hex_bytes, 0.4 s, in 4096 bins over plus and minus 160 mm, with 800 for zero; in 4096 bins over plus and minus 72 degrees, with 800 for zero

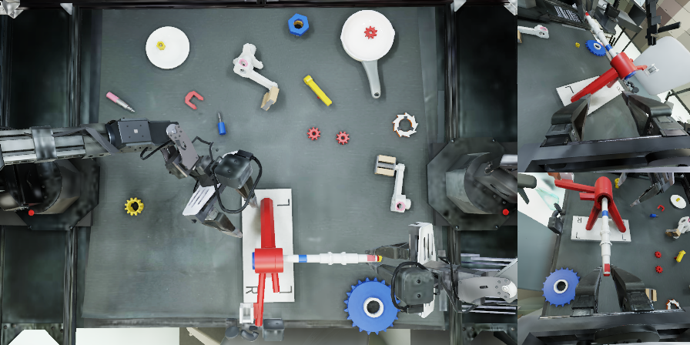R 204 688 -120, -72 70 6, -3 -11 99, 14. L -34 706 -48, 60 45 -66, -45 -50 -75, 61. Camera 832, -1 100 6, 100 1 0

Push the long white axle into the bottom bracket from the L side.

85A7FC86E800800800FFF800800800800800800003
